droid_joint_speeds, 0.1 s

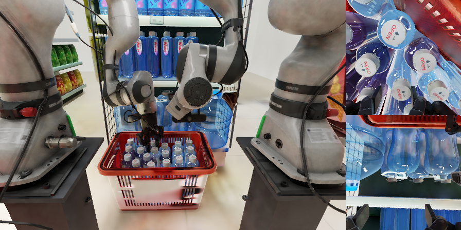R joints 21 31 44 -161 -117 89 -9, 317 -73 505, 94 0 -34, -1 100 -3, 89. L joints -19 53 -15 -138 -7 184 -63, 286 69 263, -17 -13 -98, 66 -75 -2, 50. Camera -424 -3 735, 92 -2 -39, -2 -100 1

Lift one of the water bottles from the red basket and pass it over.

[0.12, 0.28, -0.14, 0.09, -0.08, -0.17, 0.09, 0.00, 0.01, -0.02, 0.00, -0.01, -0.01, -0.04, -0.01, 0.89]
